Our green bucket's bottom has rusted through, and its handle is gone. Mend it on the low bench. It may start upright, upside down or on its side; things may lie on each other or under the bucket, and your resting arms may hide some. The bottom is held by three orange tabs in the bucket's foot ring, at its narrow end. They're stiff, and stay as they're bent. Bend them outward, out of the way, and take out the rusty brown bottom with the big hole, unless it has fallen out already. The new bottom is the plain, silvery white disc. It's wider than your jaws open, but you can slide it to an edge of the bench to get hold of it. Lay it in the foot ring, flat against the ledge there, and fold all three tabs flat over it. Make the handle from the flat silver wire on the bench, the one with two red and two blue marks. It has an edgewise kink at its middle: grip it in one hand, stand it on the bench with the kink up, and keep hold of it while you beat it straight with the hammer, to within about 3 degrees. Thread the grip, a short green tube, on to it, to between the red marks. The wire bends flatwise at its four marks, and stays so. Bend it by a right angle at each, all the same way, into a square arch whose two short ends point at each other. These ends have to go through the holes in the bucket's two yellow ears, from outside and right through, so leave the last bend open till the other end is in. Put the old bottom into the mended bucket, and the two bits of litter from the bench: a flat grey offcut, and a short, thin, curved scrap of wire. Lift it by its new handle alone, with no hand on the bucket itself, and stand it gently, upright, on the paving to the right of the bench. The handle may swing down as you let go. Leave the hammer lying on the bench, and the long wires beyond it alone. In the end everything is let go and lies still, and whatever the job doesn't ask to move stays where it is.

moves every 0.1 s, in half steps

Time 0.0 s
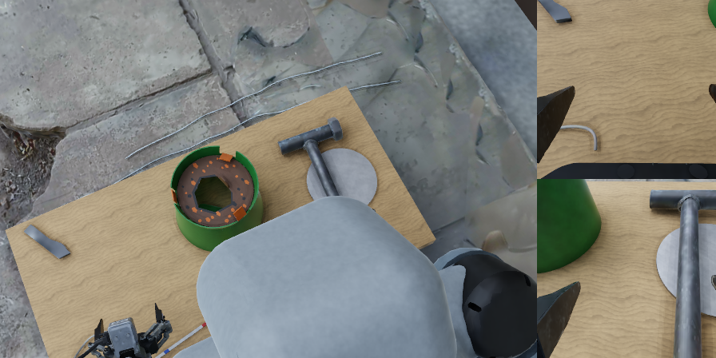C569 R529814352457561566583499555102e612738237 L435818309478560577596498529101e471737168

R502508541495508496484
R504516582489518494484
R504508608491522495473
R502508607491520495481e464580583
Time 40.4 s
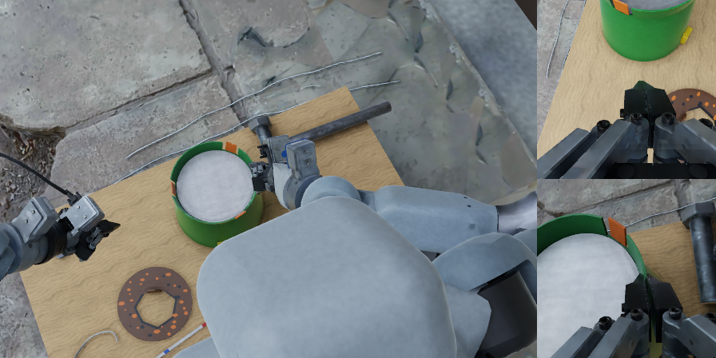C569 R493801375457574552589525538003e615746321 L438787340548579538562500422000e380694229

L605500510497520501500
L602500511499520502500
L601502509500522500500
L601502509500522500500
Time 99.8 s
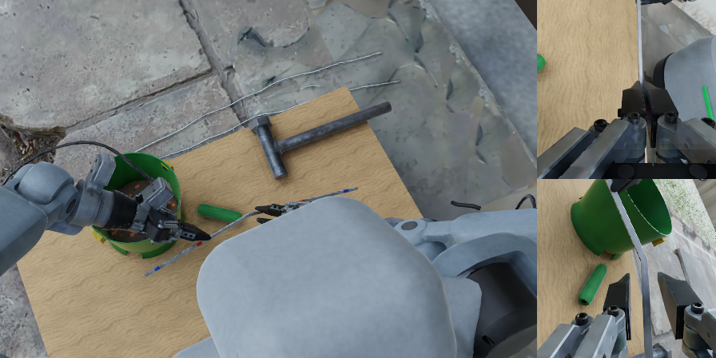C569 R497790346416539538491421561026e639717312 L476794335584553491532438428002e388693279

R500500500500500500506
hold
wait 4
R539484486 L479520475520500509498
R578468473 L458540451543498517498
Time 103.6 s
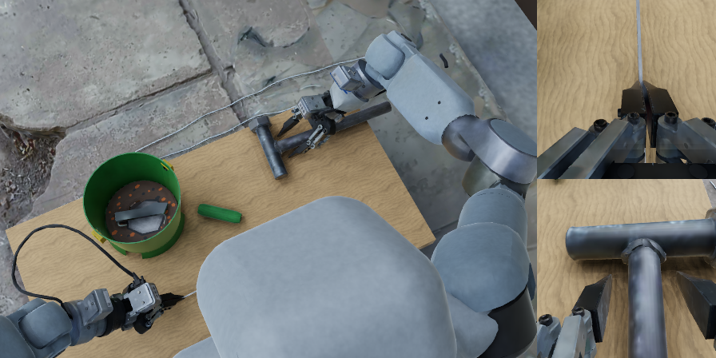C569 R510829398434569470458498591054e591742346 L461829316568566532543499410003e381704249

R495510496500500500460e498490510 L494508498
R504506499499500497460 L494508498
R506502506501502498460 L494508498
R506502502500500500475 L494508498
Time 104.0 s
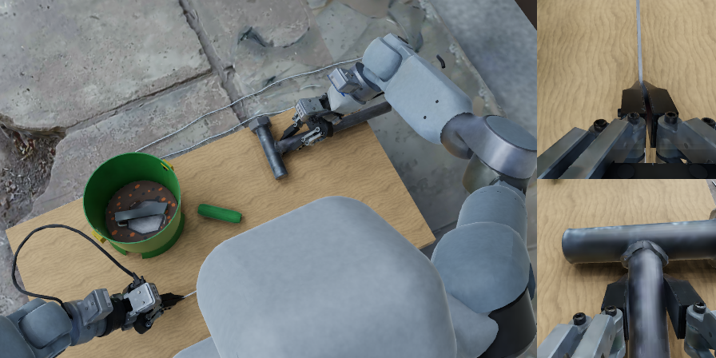C569 R509831397433568470458499591026e591741347 L461829316568566532543499410003e381704249

R504500501500500500475 L494508498
R503500503501500498475 L494508498
R504502501 L494508498
R504502501 L494508498
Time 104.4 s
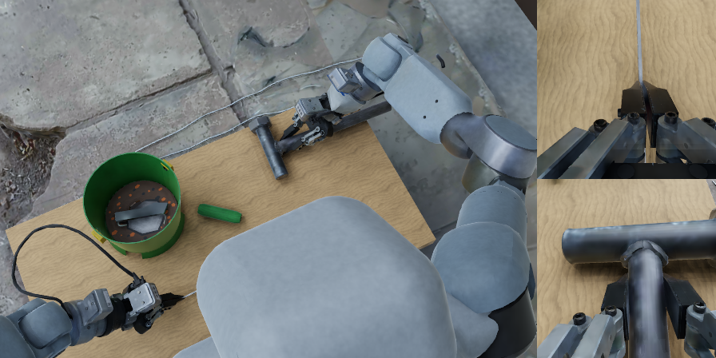C569 R509831397434568470457499590026e591741347 L461829316568566532543499410003e381704249

R504500501 L494508498
R504500501 L494508498
R504502501 L494508498
R504502501 L494508498
R504500501 L494508498
R504500501 L494508498
R504502501 L494508498
R504502501 L494508498
R504500501 L494508498
R504500501 L494508498
R504502501 L494508498
R504502501 L494508498
R504500501 L494508498
R504500501 L494508498
R504502501 L494508498
R504502501 L494508498
R504500501 L494508498
R504500501 L494508498
R504502501 L494508498
R504502501 L494508498
R504500501 L494508498
R504500501 L494508498
R504502501 L494508498
R504466501 L494508498
R504432501 L494508498
R488416487511498510490 L494508498
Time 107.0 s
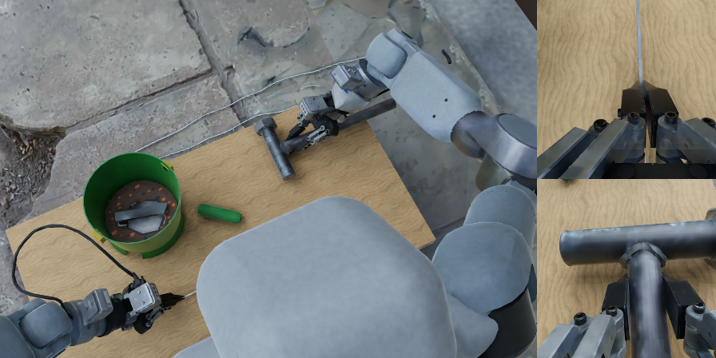C569 R512826396435570470458499591025e598738345 L461829316568566532543499410003e381704249

R465412474524496521490 L494508498
R452426438535490527490 L494508498
R449438418542486530490 L494508498
R447440406544484531490 L494508498
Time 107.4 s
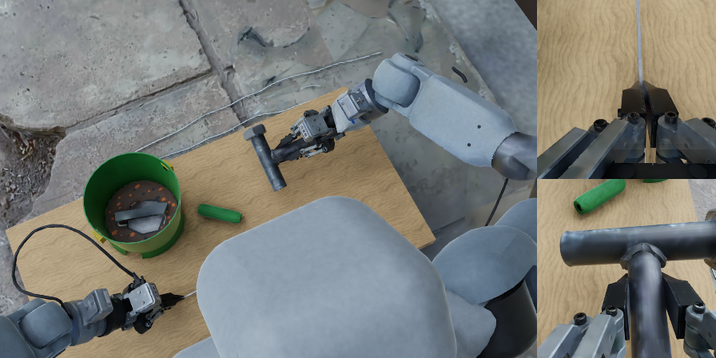C569 R506816384426565484455470584025e615734335 L461829316568566532543499410003e381704249

R447438406543486533490 L494508498
R445434410543486535490 L494508498
R447434411543486535490 L494508498
R445432410543486535490 L494508498
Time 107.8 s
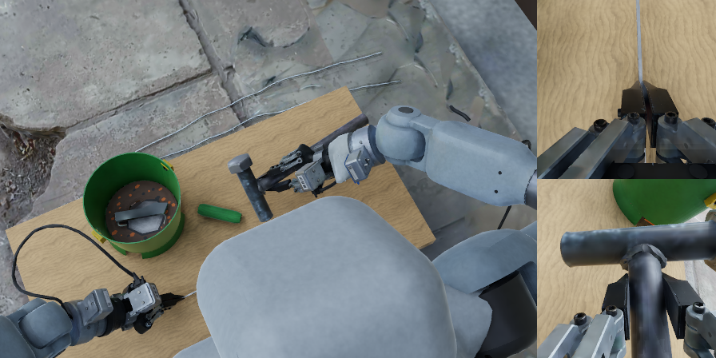C569 R498809367415553495457437564025e626730325 L461829316568566532543499410003e381704249

R447432411543488535490 L494508498
R447430411543488535490 L494508498
R448430409543488535490 L494508498
R448430413542488536490 L494508498
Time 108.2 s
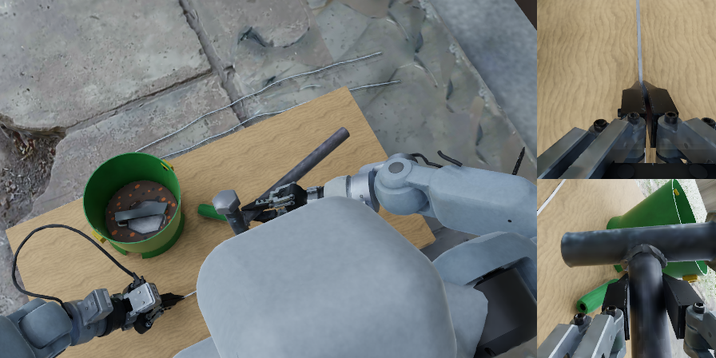C569 R490801349407536501467413535025e630730317 L461829316568566532543499410003e381704249

R446430413540488536490 L494508498
R451436423535490532490 L494508498
R459442432528492529490 L494508498
R469450455522496523490 L494508498
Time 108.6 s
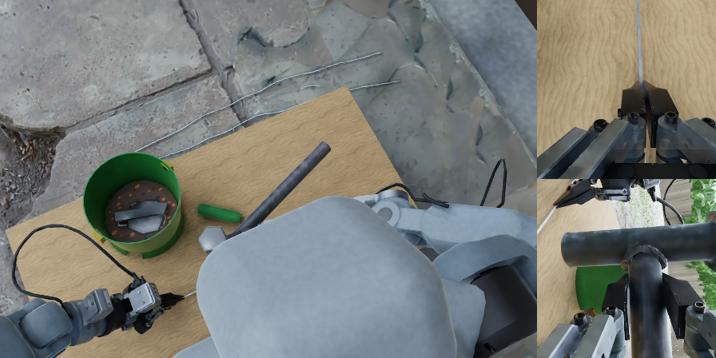C569 R483794334402520501480403510025e630734312 L461830316568566532543499410003e381704249

R475456468515496518490 L494508498
R481462487508498513490 L494508498
R485466499503500510490 L494508498
R490470505502502507490 L494508498
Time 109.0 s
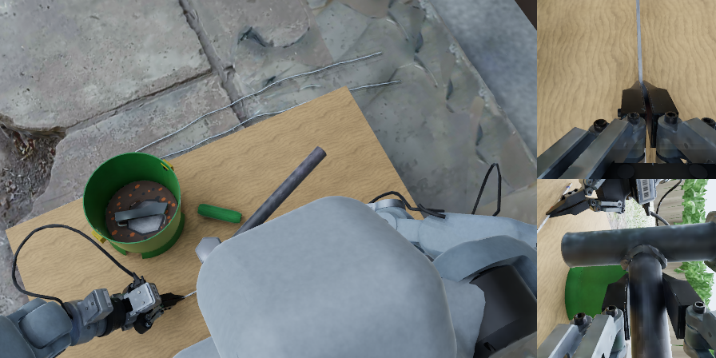C569 R482793331401516500484402506025e630735311 L461830316568566532543499410003e381704249

R490470503501500509490 L494508498
R491470501501500509490 L494508498
R490470503502500507490 L494508498
R490470503502500507490 L494508498
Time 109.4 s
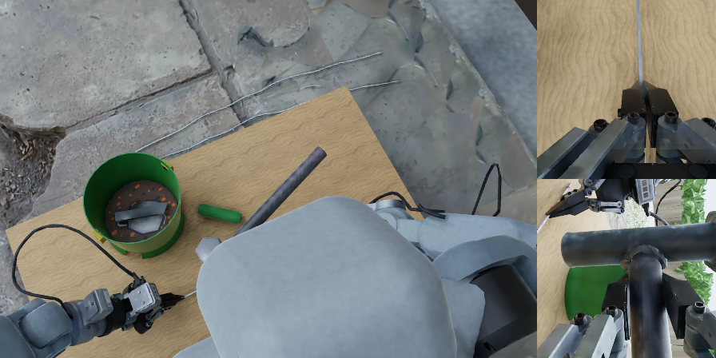C569 R482793331401516500484401506025e630735310 L461830316568566532543499410003e381704249

R489470502502500507490 L494508498
R488470504502500507490 L494508498
R490470505502500507490 L494508498
R489468502501500509490 L494508498
R489468502501500509490 L494508498
R489470502501500509490 L494506498
R490470503502500507490 L494506498
R490470503502500507490 L494508498
R490470503502500507490 L494508498
R489470502502500507490 L494506498
R489470502502500507490 L494506498
R477538504500502513490 L494508498
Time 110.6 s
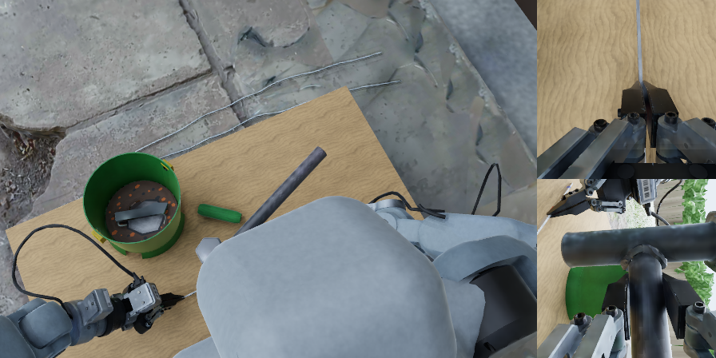C569 R481794331401515500485401505025e628736310 L461830316568566532543499410003e381704249

R466606505500502517490 L494508498
R478588503499502508490 L495508496498498506498
R495524509 L494508494499498508498
R496392516504502508490
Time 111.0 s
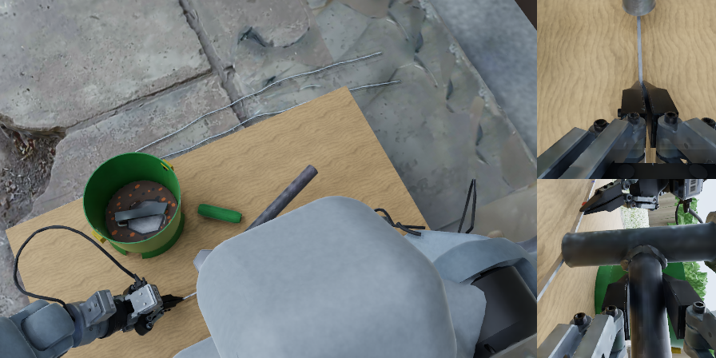C569 R479808330401514500487401507025e622745308 L460831315566568532543500410003e380703249

R500308513502502507490
R487328506504500512490
R479404493503496514490e511490493
R492476493e500506487
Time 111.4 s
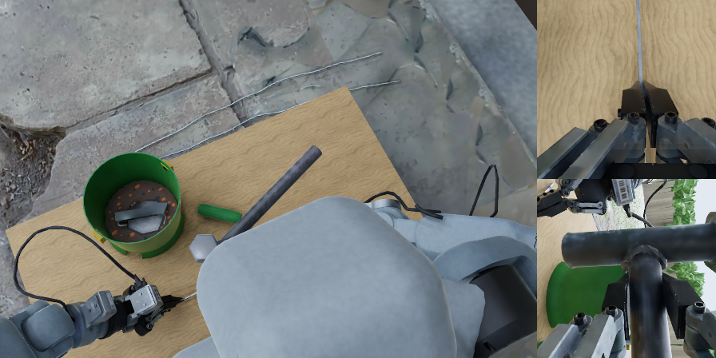C569 R479789330401512500488401506025e629736310 L460831315566568532543500410002e380703248

R495480507
R490470509504502508490
R491470507502502507490
R492470505502502507490
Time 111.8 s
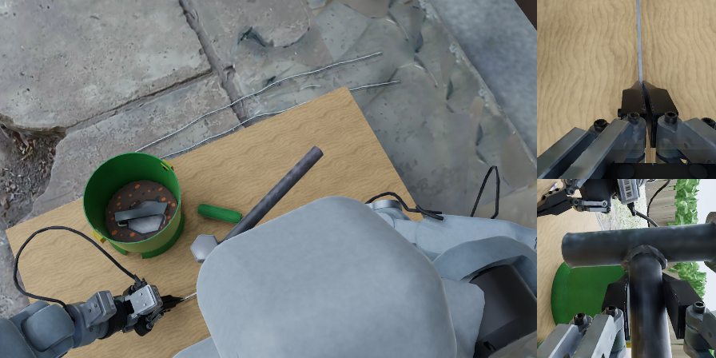C569 R480790330401513500487401506025e629737309 L460831315566568532543500410002e380703248

R490470505502500507490
R490468505502500507490
R490468505502500507490
R490468505501500509490
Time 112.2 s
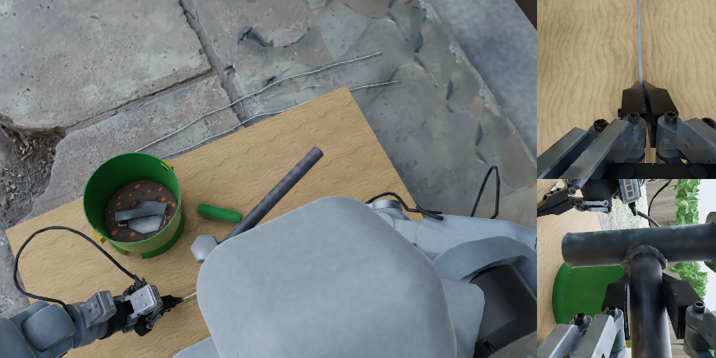C569 R480790330401513500487401506025e629737309 L460831315566568532543500410002e380703248

R490466505501500509490
R490466505503500510490
R483558505503502510490
R480648503502502507490
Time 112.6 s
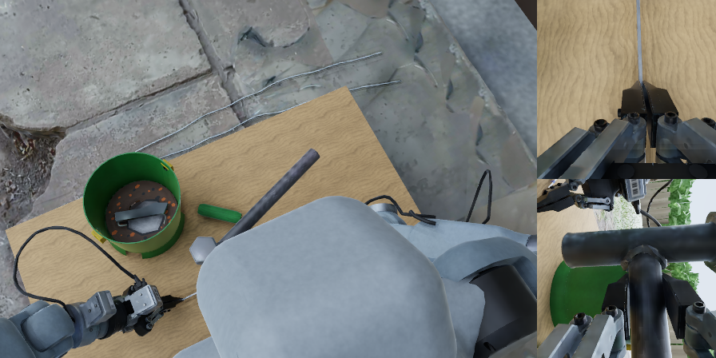C569 R478792331400509500491400504025e626740308 L460831315566569532543500410002e380703248

R489624500 L500508500496500505498
R497532508 L500514500493500508498
R494388517503502510490 L502504505
R496302511503500510490
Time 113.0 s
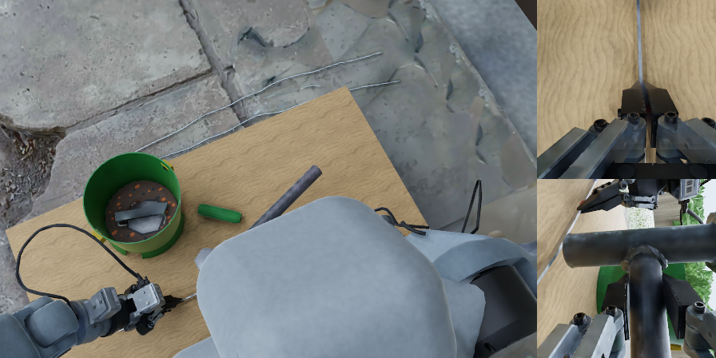C569 R480804330401515501485401507025e623745306 L460832315563572530543499410002e381703250

R487328506504498512490
R481404495503498514490
R493476495e501504492
R497482503
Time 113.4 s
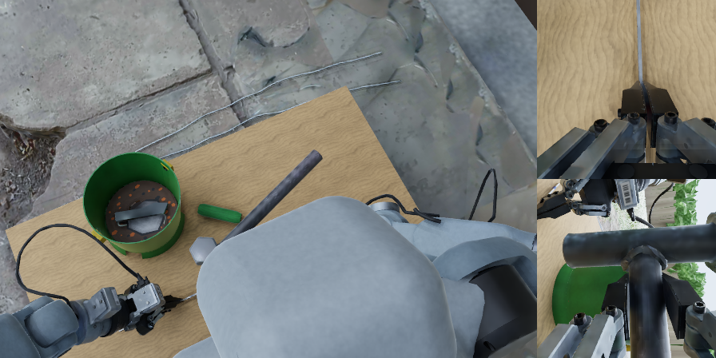C569 R479791330401512500488401506025e628738308 L460832315563572530543499410002e381703250

R491472507502502507490
R492470505502502507490
R490472503502500507490
R490470505502500507490
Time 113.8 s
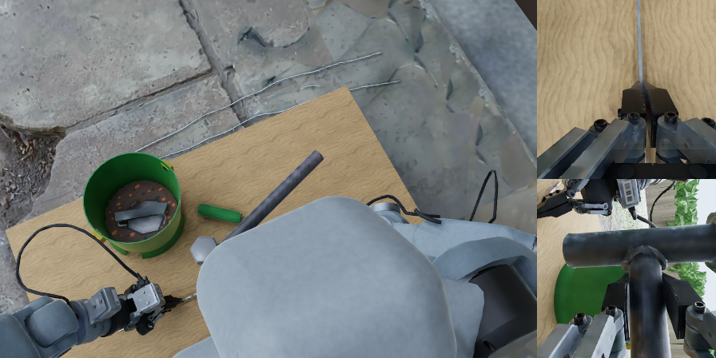C569 R479791330401513501487401506025e628738307 L460832315563572530543499410002e381703250

R490468505502500507490
R490468505502500507490
R490468505501500509490
R489466507503500510490
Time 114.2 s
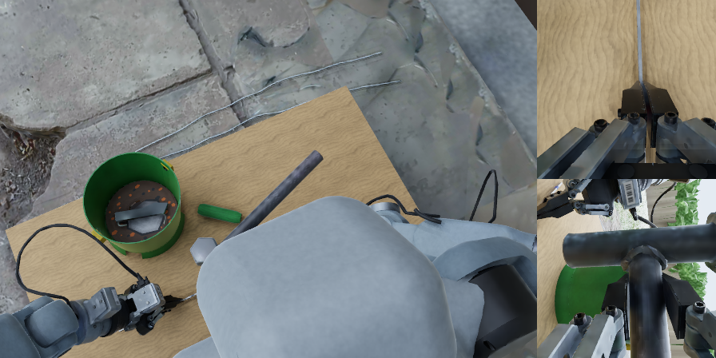C569 R479791330401513500487401506025e627740307 L460832315563572530543499410002e381703250

R487562508504500508490
R482656508502500507490
R492630505 L500506500498500506498
R498538510 L500512500495500509498
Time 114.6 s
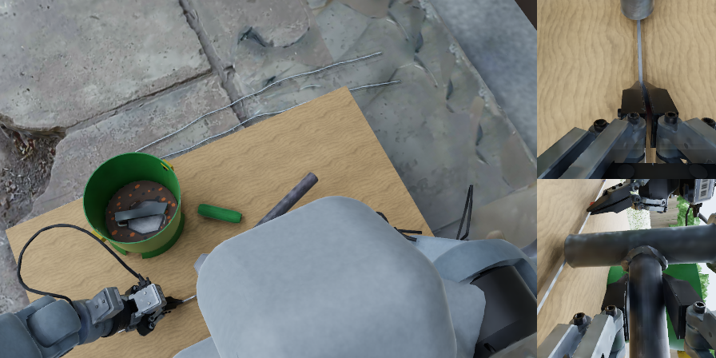C569 R478814328401513499487401506026e618750305 L459833314562573529543499410003e381703250

R494390517504502508490 L501504503
R496302511503502510490
R486326503503500514490
R481406495503498514490
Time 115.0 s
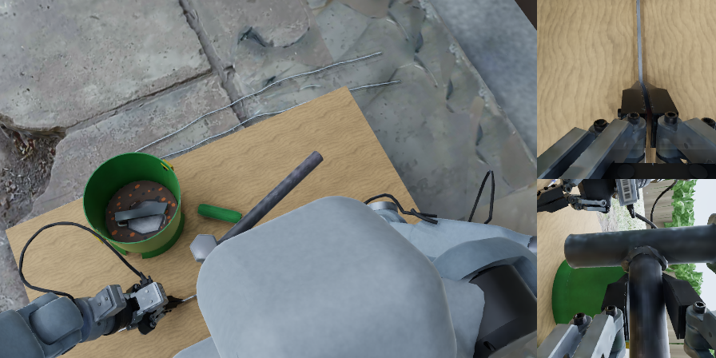C569 R478792331401511500489401505026e627740307 L460834315560575528543499410002e381703251

R493478495
R497482503
R494474504502500507490
R492474504502500507490
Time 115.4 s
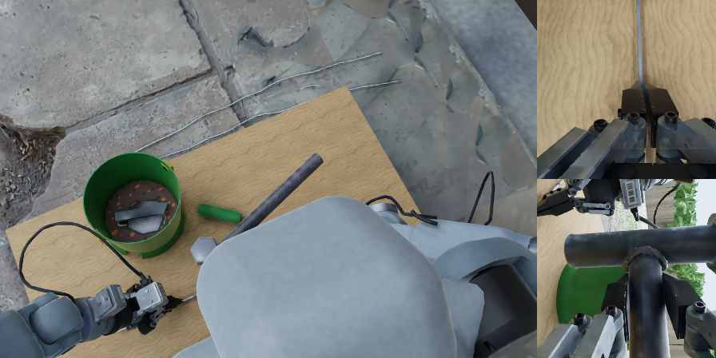C569 R479793330401512500488401505026e627740307 L460834315560575528543499410002e381703251

R492472504500500506490
R492470504500500506490
R492470504502500507490
R490468503502500507490
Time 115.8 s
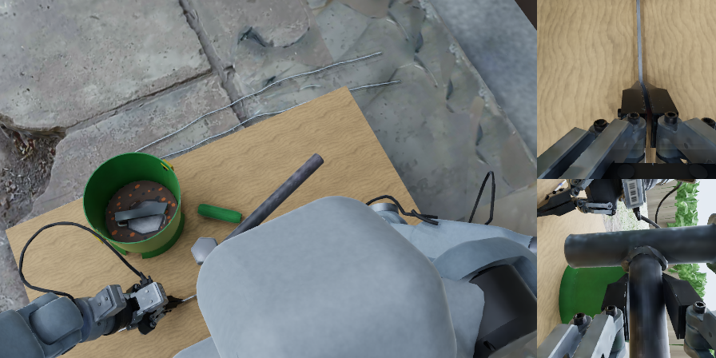C569 R479794330401513500487401506026e626741306 L460834315560575528543499410002e381703251

R490468503502500507490
R488560504502502507490
R485652505502502507490
R493624502 L500502500499500502498
R499534508 L500502500497500503498
